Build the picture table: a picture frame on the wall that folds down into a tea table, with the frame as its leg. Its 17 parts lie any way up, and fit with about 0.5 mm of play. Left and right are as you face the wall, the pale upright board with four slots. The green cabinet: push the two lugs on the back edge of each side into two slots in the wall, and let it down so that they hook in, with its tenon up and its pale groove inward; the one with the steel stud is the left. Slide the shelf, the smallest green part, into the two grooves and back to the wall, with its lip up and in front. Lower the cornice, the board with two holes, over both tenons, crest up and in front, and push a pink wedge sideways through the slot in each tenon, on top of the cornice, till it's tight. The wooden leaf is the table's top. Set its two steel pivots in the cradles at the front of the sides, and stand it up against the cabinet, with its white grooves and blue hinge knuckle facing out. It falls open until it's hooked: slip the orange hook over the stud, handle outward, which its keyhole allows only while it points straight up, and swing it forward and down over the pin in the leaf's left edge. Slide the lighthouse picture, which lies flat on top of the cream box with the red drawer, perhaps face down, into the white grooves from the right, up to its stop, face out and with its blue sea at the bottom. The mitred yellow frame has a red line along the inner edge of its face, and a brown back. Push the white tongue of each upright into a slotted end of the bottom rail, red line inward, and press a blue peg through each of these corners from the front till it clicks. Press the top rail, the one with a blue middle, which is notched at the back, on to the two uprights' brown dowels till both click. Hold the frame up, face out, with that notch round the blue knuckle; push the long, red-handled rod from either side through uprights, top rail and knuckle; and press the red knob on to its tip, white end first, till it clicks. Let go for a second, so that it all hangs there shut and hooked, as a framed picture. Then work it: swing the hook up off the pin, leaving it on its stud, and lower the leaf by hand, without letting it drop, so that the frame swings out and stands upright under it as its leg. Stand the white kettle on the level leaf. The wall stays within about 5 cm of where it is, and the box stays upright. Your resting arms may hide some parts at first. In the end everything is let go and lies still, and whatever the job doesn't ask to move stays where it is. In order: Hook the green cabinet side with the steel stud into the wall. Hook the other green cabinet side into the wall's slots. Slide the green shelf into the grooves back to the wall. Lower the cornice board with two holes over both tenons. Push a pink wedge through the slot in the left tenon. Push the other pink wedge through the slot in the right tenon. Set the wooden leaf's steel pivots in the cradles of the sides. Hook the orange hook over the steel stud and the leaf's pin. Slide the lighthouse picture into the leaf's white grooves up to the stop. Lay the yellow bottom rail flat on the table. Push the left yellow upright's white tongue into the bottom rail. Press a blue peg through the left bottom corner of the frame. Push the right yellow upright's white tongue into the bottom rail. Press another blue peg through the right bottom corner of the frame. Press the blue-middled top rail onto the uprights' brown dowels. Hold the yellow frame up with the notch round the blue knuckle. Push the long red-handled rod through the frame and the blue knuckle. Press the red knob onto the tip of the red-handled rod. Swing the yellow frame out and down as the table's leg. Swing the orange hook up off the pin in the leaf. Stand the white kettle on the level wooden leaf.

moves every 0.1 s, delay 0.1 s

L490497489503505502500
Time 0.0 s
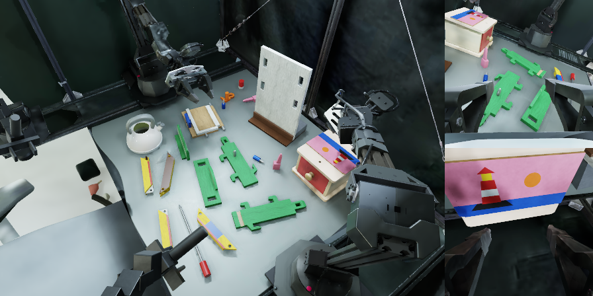C549 R586657395529582549439477576062 L485648431563526427566531568062

L480493478506510504500
L476487471505512504500
L471482470506514503500
L468479471507515503500
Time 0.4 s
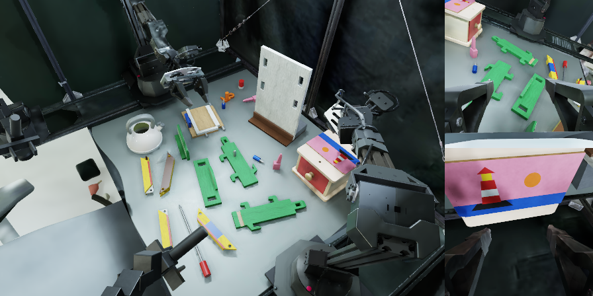C549 R586657395529582549439477576062 L478648425553536423571531564062

L469480475506514502500
L467479478506514502500
L465477480507515501500
L467477483507513501500
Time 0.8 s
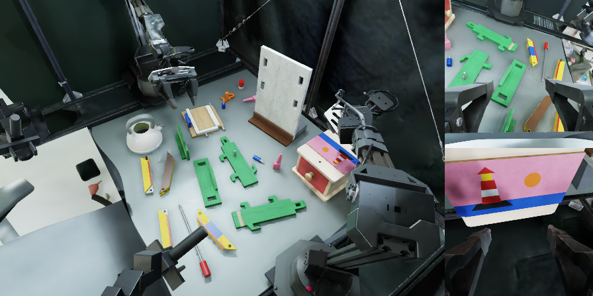C549 R586657395529582549439477576062 L467644418538547420579529554062

L464476487507513501500
L463474490508514501500
L464474492507514500500
L463473496507514500500
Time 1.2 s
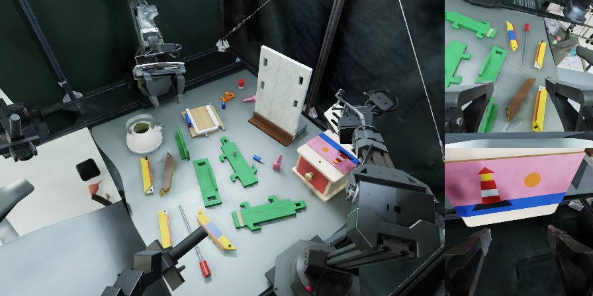C549 R586657395529582549439477576062 L455639415524557422585526546062

L462472501507514500500
L463473503507513499500
L459469509509515499500
L454464516511517499500
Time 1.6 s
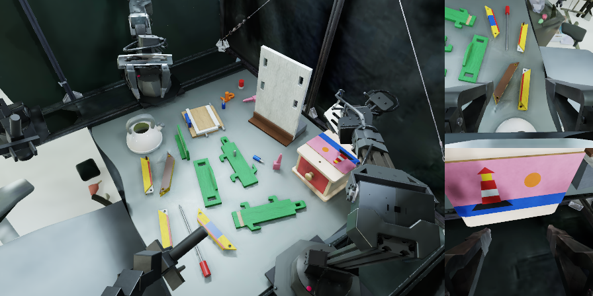C549 R586657395529582549439477576062 L443632416512567426591523535062

L452459525512518498500
L453459532513519497500
L462462534511516497500
L471468533509513497500
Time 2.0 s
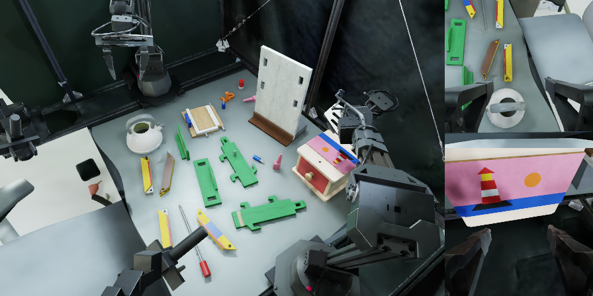C549 R586657395529582549439477576062 L428621426499579438597517520062

L478471530507511498500
L484478521505508498500
L488482519504507498500
L490484518503507498500
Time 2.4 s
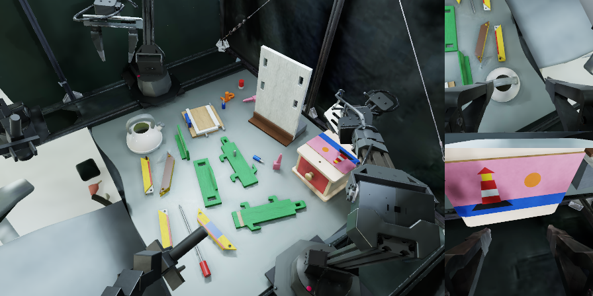C549 R586657395529582549439477576062 L422615435495584446598513512062

L492484517502506499500
L492485514501505499500
L493487511501505499500
L493489509501504499500
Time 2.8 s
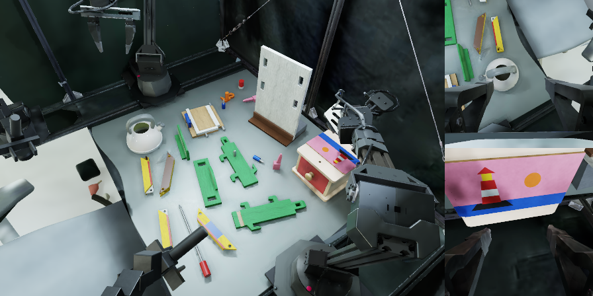C549 R586657395529582549439477576062 L420612440493586450599512508062

L495490508500503499500
L495491507500504499500
L496490507500503499500
L496490507500503499500
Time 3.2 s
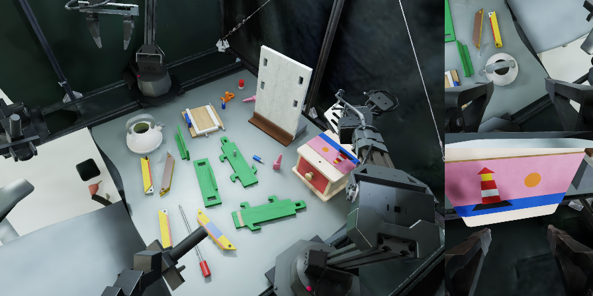C549 R586657395529582549439477576062 L419610443493588452599511506062

L496491505500503499500
L497493502
L497494500
L498495499
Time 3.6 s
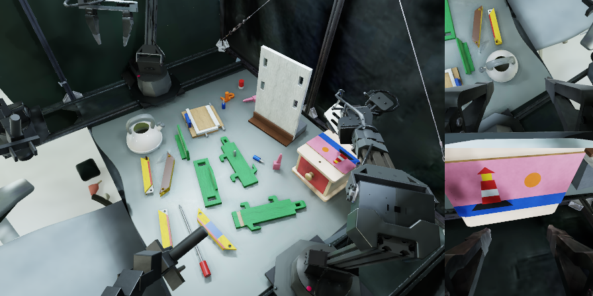C549 R586657395529582549439477576062 L418609445493588454599510504062

L497495499
L498496499
L498495499
L498495500
L498495499
L498496499
L498495499
L498496499
L498495499
L498496499
R492480490499499500500 L498496499
R484460481 L498496499
R473455491497492499500 L498496499
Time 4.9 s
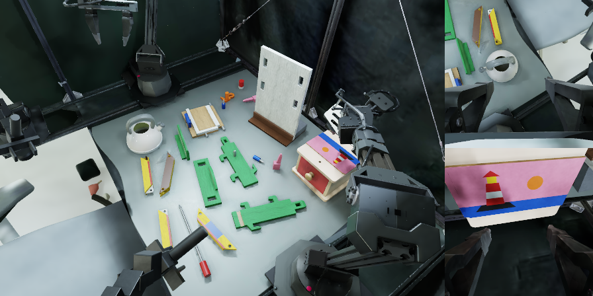C549 R584652392529584546439479576062 L418609445493588454599510504062

R467463505494485498500 L498496499
R474478509494488499500 L498496499
R474485513493487499500 L498496499
R471487516492484499500 L498496499
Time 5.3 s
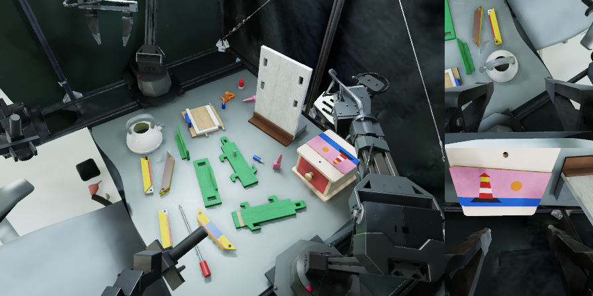C549 R574644393523587543427486567062 L418609445493588454599510504062

R464489518490481499500 L498496499
R462490519490480499500 L498496499
R460492518491480499500 L498496499
R461494518491480499500 L498495499
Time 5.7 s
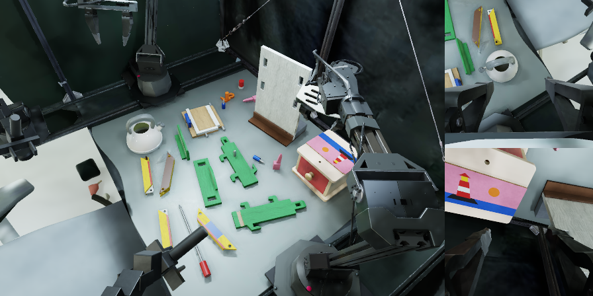C549 R562642398515592536413495548062 L418609445493588453599510504062

R459494516491480499500 L499497499
R458495514491480499500
R458495512492479500500
R458496511492479500500
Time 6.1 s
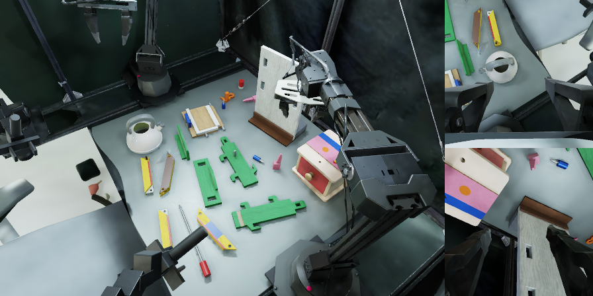C549 R548642403508596526403501524062 L418608445493588453599510503062

R457497509492480500500
R456499508492480500500
R470497506495487500500
R471498505496487500500
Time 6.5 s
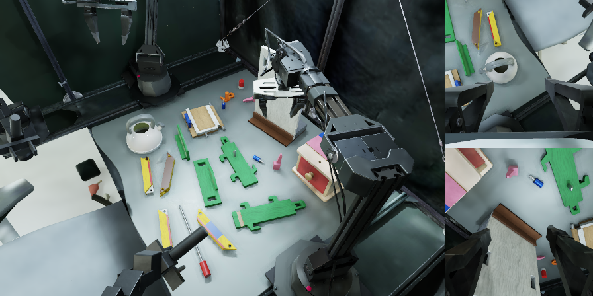C549 R534643405504599517400503501062 L418608444492588453599510503062

R467500505495484500500
R472499503496487501500
R470502502496487501500
R468505505495486501500
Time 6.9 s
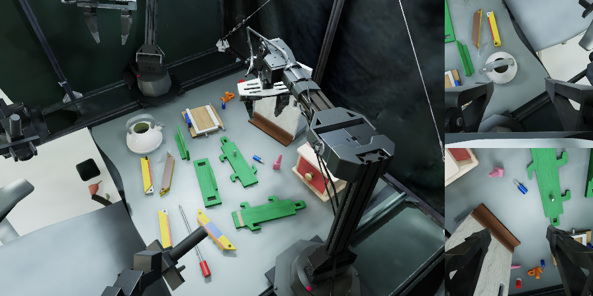C549 R525646406502599510401503484062 L418608444492588453599510503062

R470505504496487501500
R469509504497487501500
R470513507497488501500
R470515506496488501500
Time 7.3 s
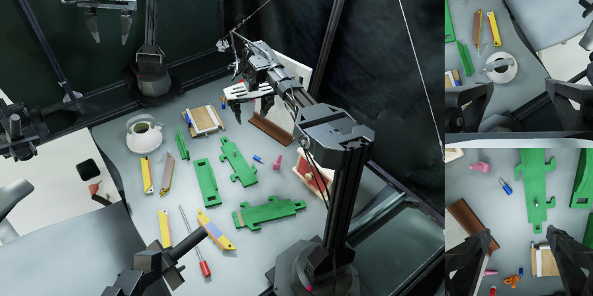C549 R515652408501600503405502468062 L418608444493588453599510503062

R473519508498491501500
R478524511499493501500
R480527513500494501500
R486517511501497502500
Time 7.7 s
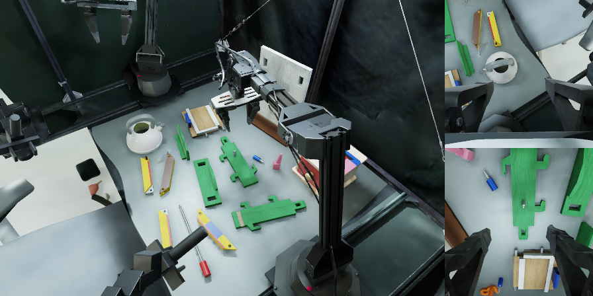C549 R508663411501600499409501459062 L418608444493588453599510503062

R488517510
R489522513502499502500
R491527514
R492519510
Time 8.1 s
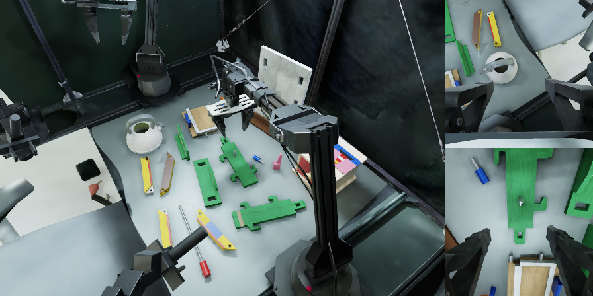C549 R506674414501600498409500458062 L418608444493588453599510503062

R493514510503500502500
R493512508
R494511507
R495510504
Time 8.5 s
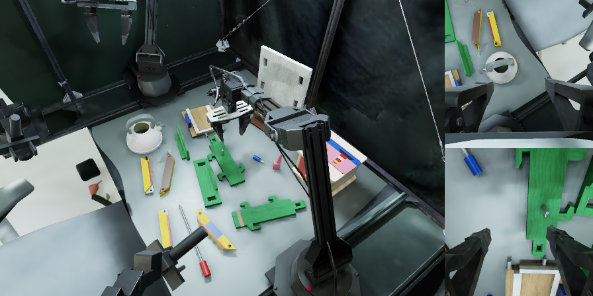C549 R504681417500600499409500458062 L418608444493588453599510503062

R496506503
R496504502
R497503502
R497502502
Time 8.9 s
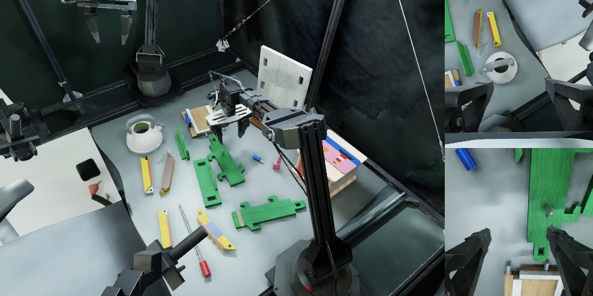C549 R504685418500600499409500458062 L418608444492588453599510503062

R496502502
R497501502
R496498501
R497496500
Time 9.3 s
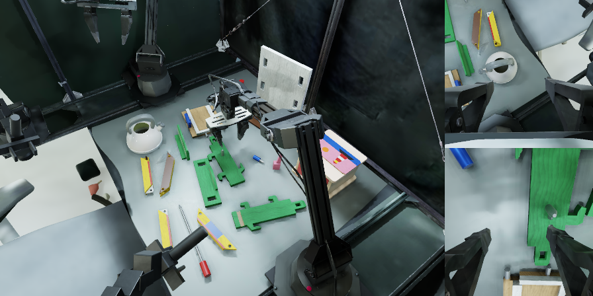C549 R503688419500600499409500458062 L418608444492588453599510503062

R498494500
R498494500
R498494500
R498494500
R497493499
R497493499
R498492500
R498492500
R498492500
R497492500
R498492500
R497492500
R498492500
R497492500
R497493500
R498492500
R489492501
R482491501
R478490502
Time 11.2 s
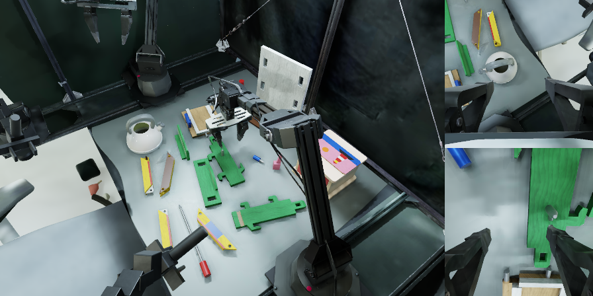C549 R502689419500600499409500458062 L418608444492588453599510503062

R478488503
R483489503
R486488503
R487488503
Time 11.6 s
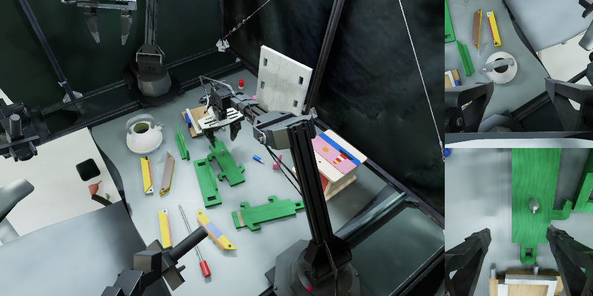C549 R497689419501600498410500457062 L418608444492588453599510503062

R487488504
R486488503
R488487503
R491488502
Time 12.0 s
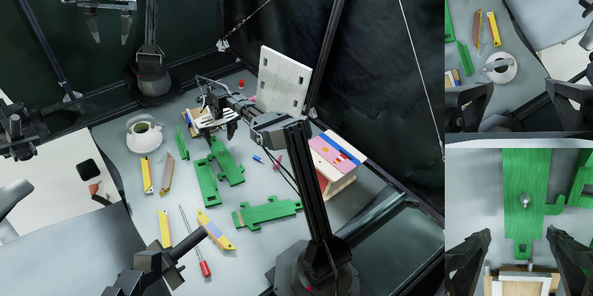C549 R494688419501600498410500457062 L418608444492588453599510503062

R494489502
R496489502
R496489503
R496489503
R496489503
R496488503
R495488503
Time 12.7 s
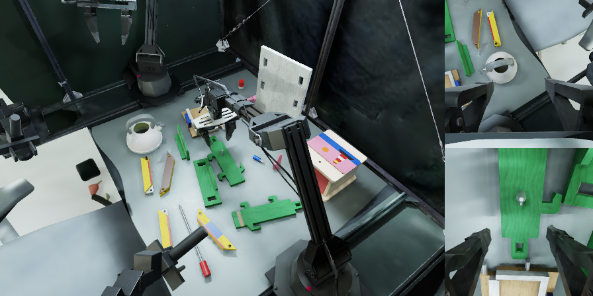C549 R493688419501600499410500457062 L418608444492588453599510503062

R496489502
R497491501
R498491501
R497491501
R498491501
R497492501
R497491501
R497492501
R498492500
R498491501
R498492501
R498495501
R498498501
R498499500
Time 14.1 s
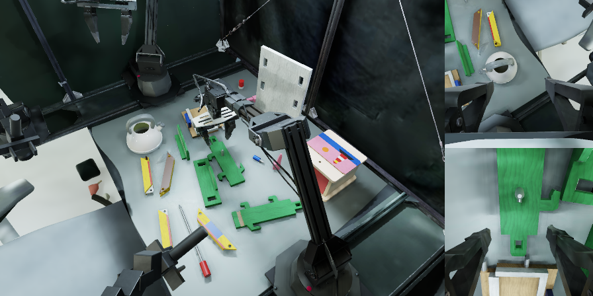C549 R493688420500600500409500458062 L418608444492588453599510503062

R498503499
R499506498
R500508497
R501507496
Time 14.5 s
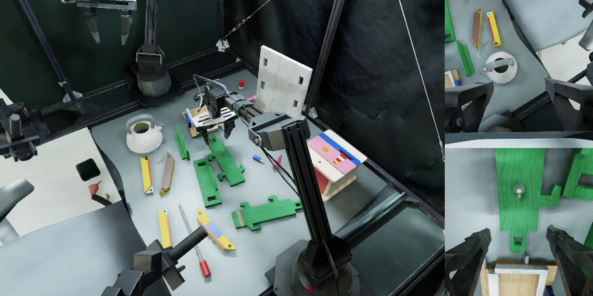C549 R492688421499600502409500458062 L418608444492588453599510503062

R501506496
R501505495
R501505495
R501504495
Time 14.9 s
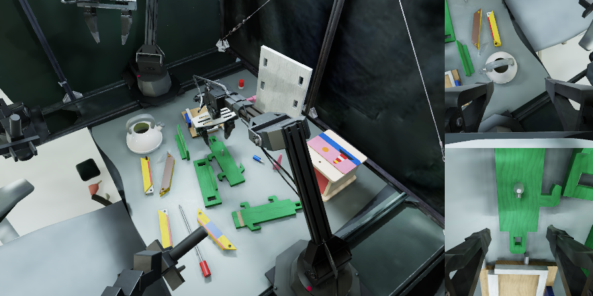C549 R492689421499600502409500458062 L418608444492588453599510503062

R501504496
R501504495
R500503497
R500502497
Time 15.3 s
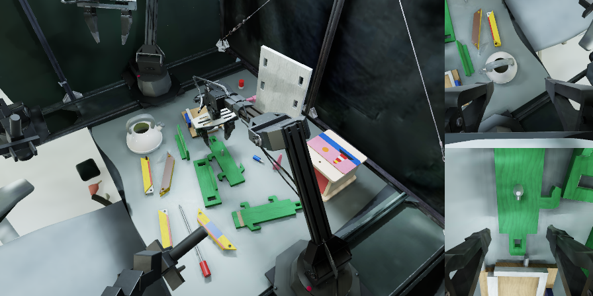C549 R492689420499600501409500458062 L418608444492588453599510503062

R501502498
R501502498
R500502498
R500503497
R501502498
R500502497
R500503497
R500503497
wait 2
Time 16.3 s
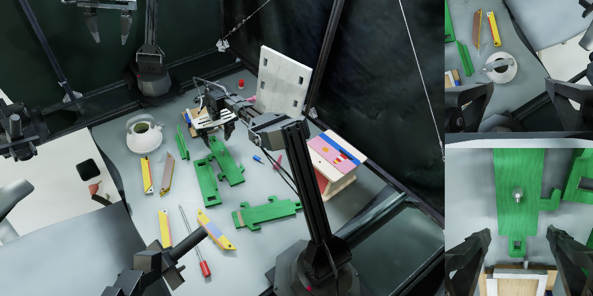C549 R492690420499600501410500457062 L418608444492588453599510503062

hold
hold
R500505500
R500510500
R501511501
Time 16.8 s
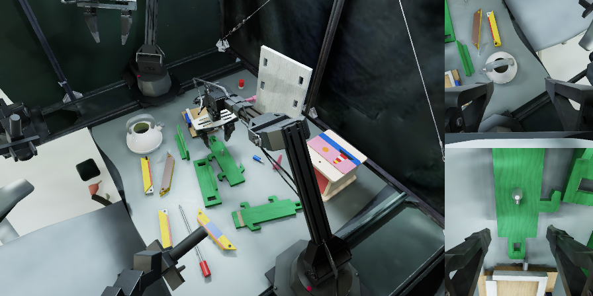C549 R492691420499600501410500457062 L418608444492588453599510503062

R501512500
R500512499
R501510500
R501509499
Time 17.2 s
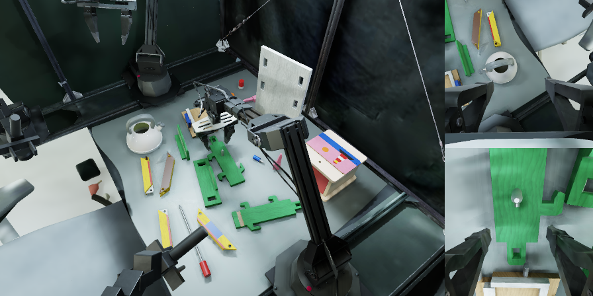C549 R492694420499600501410499457062 L418608444492588453599510503062

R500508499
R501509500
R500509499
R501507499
